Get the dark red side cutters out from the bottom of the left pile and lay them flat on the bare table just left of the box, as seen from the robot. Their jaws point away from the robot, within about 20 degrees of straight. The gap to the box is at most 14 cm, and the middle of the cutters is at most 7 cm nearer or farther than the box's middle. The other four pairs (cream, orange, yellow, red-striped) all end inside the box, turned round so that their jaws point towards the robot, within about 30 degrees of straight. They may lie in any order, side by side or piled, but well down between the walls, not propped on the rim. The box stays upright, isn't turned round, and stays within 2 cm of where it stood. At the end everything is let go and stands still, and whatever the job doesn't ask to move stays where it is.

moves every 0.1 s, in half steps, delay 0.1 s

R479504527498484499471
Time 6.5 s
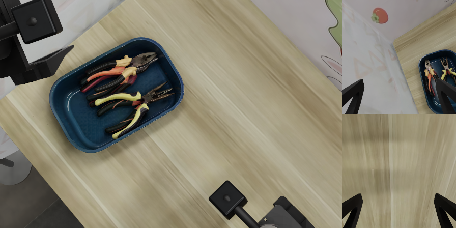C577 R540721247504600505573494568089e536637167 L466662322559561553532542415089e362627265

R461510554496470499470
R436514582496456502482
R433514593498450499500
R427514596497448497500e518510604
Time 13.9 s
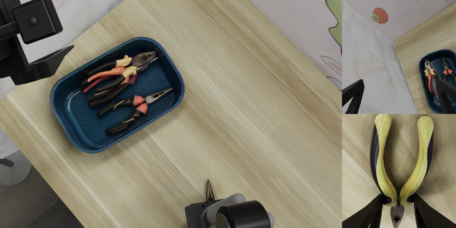C577 R523751256499600508401501484038e542647194 L466662322559561553532542415089e362627265

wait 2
R499500502500500500524
R502500501500500500524
R502500501500498500522
R500500500500500500506
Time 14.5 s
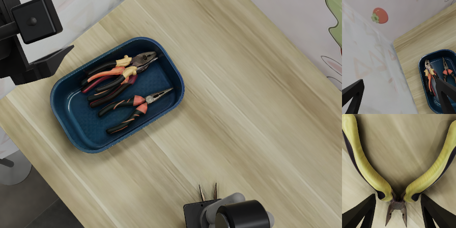C577 R522751257499600508401500484056e542647195 L466662322559561553532542415089e362627265

hold
hold
hold
R504458501
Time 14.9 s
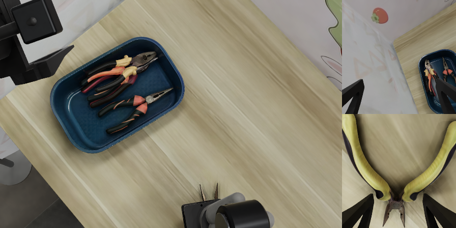C577 R522751257498600508401500484061e542646194 L466662322559561553532542415089e362627265

R506416500501500498500
R496392520501512496500
R491396540501526496500
R464444572500544497500
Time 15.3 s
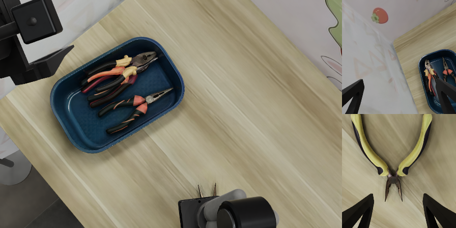C577 R520737259498600508400499491061e541640194 L466662322559561553532542415089e362627265

R441484595500560497500
R434504612501568498500
R425506607500566503500
R423508603499566502500
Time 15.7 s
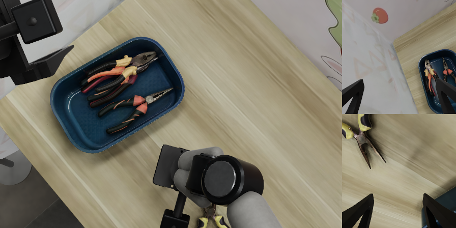C577 R510731278503600509406500534061e540639206 L466662322559561553532542415089e362627265

R421506603499566502500
R419502605500566503500
R422504602500566503500
R435504581500550503500
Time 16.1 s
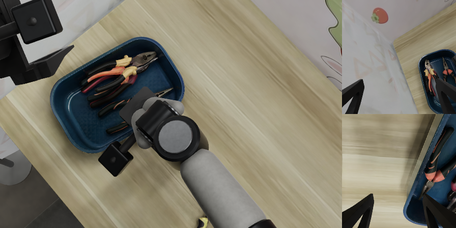C577 R496732299507600506433500575061e536649221 L466662322559561553532542415089e362627265

R445502563500536503500
R464500538500524503500
R480502523499516502500
R489502509499506502500
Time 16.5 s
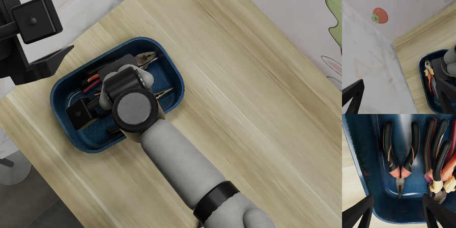C577 R487733310508600505453499588061e530656232 L466662322559561553532542415089e362627265

R499502504
hold
hold
hold
hold
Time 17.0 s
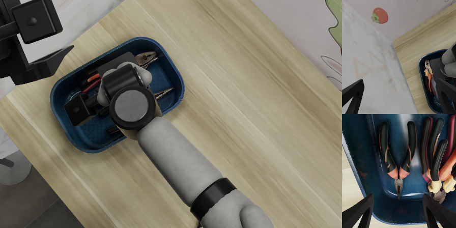C577 R487733311508600505455499589061e529657233 L466662322559561553532542415089e362627265

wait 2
R502516501501500498493
R500530503501498498493
R499544502501498498495
R496550502
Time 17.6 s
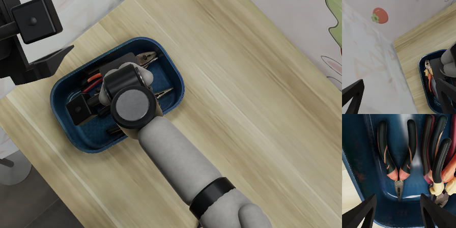C577 R488736311508600504456500590054e529659234 L466662322559561553532542415089e362627265

R494550500
R494546500
R496538499
R496534502
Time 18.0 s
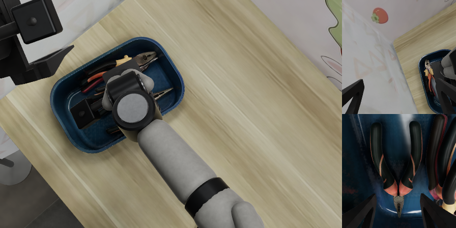C577 R488744311508600504456500590054e527663235 L466662322559561553532542415089e362627265

R496526502
R494520500
R496512499
R497506500
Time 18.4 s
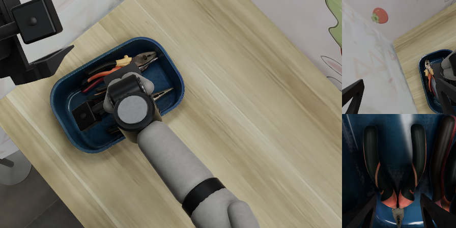C577 R487749311508600504456500590054e526665235 L466662322559561553532542415089e362627265

hold
hold
R500502500501496498460
R500502500500498500460
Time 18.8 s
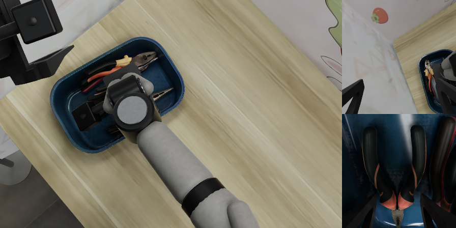C577 R487750311508600504455500589048e526665235 L466662322559561553532542415089e362627265

R500500500500498500460
R500500500500500500460
R500500500500500500460
R503458503
